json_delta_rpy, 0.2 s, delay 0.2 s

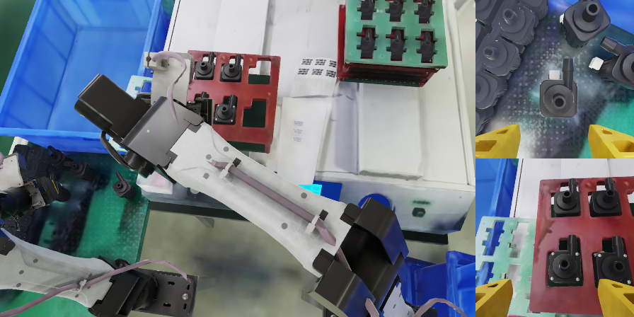R 321 168 365, 71 6 -70, 3 -100 -5, 61. L 176 552 123, 38 20 -90, 47 -88 0, 48. Camera 54 6 880, 32 9 -94, 13 -99 -6

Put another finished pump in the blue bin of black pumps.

{"right": {"position": {"x": 0.0, "y": -0.2, "z": -0.4}, "grip": 0.66}, "left": {"position": {"x": -0.6, "y": -0.9, "z": -0.9}, "rotation": {"roll": -0.2, "pitch": 0.1, "yaw": -0.1}}}
